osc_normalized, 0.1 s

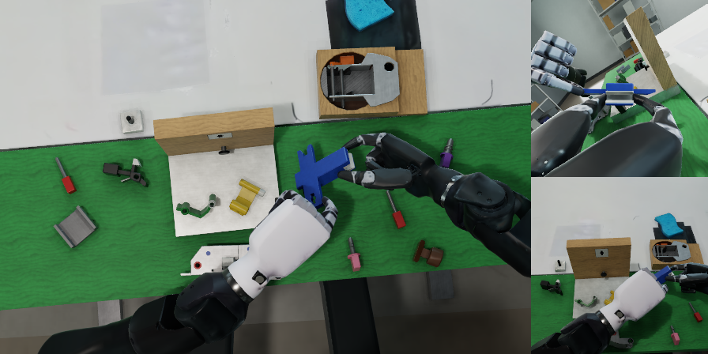R 465 -101 104, -10 99 -6, 84 5 -53, 28, tips 7 94 173, 8 141 187, -6 94 121, -25 98 124, -43 98 120. L 402 -57 120, 55 -29 -78, 31 -80 52, 25, tips 4 115 163, 5 165 168, 14 113 108, 34 116 106, 51 119 104. Camera 306 23 1218, 13 -1 -99, -5 -100 0

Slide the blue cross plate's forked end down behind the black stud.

[0.000, 0.000, 0.000, 0.000, 0.000, 0.000, 1.00, 0.000, 0.000, 0.000, 0.000, 0.000, 0.000, 0.000, 0.000, 0.000, 0.000, 0.000, 0.000, 0.000, 0.000, 0.000, 0.000, 0.000, 0.000, 0.000, 0.000, 0.000, 0.18, 0.000, 0.000, 0.000, 0.000, 0.000, 0.000, 0.000, 0.000, 0.000, 0.000, 0.000, 0.000, 0.000, 0.000, 0.000]
